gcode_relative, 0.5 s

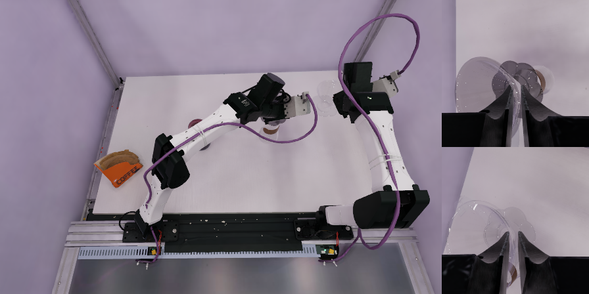R 356 -361 277, 62 -47 -63, -78 -41 -47, 9. L 353 -166 228, 34 -74 -59, -89 -4 -46, 8. Camera -171 23 939, 48 3 -87, -1 -100 -4

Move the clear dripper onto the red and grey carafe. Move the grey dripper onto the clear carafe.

T1 G91 G1 X-0.3 Y-0.7 Z1.6 A0.0 B-0.2 C-0.1 S0.0
T2 G91 G1 X-3.5 Y-1.5 Z-20.7 A2.3 B-0.1 C0.1 S0.0
